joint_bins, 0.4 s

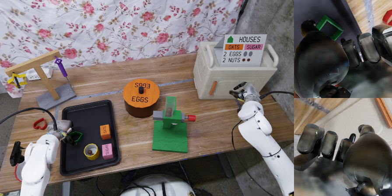R joints -61 -35 -2 -127 -13 -73 -7, 573 -426 159, 70 23 -67, -32 95 -1, 15, tips 3 -159 236, 4 -183 237, 9 -149 145, 31 -153 139, 49 -153 126. L joints 68 41 -8 -107 59 -3 -40, 506 401 35, -1 0 -100, 96 29 -1, 75, tips -42 130 229, -42 219 226, -17 158 128, 3 162 122, 21 171 111. Camera 48 100 885, 60 -10 -80, -16 -99 0

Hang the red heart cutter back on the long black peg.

128 128 128 128 128 128 128 39 128 128 128 128 128 128 128 128 128 128 128 128 128 128 128 127 133 118 112 119 130 108 209 128 128 128 128 128 128 128 128 128 128 128 128 128 128 128
